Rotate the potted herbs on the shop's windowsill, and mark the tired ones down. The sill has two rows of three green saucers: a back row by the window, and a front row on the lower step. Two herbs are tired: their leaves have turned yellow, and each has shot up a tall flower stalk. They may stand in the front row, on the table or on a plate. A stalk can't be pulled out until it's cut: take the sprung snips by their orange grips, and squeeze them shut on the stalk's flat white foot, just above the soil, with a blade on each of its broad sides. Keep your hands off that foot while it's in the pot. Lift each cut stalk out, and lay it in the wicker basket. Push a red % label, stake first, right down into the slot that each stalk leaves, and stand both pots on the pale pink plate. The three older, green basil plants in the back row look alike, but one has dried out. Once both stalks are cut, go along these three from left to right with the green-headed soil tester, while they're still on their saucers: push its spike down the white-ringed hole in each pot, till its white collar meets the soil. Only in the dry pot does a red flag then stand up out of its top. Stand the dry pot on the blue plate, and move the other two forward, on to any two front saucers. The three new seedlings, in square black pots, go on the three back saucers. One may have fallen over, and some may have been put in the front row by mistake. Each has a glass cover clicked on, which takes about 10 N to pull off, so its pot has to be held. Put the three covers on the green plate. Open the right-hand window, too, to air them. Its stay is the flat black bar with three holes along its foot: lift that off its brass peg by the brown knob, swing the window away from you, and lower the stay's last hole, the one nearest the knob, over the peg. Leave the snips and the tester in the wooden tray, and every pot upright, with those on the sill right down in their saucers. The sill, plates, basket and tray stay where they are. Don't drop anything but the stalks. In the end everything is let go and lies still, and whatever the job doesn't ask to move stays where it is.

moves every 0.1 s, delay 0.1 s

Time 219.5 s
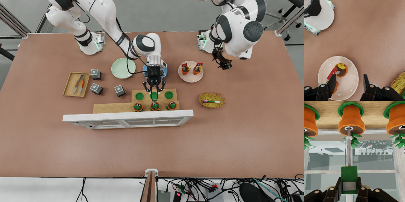C570 R500675315503532405600501503030e405589416 L597676375512595529554519418054e554603467

R499510499
R499510499
R499510499
R499510500
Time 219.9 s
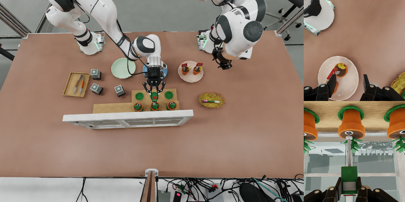C570 R499678315503532405600502503030e406590416 L597676375512595529554519418054e554603467

R499511500
R499510499
R499509499
R499507499
